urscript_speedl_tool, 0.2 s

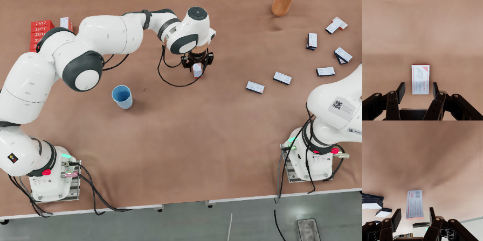R 873 1116 683, -48 70 -53, 71 -4 -71, 58. L 61 1147 668, 4 100 -4, 99 -3 12, 58. Camera 1184, -1 94 34, 100 1 0

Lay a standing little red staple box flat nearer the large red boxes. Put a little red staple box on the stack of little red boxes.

speedl(in_tool([0.003, 0.003, 0.032, 0.00, -0.02, 0.01]), a=5) # right
rq_move(90) # right
speedl(in_tool([-0.002, 0.003, 0.010, 0.00, 0.00, 0.01]), a=5) # left
rq_move(90) # left
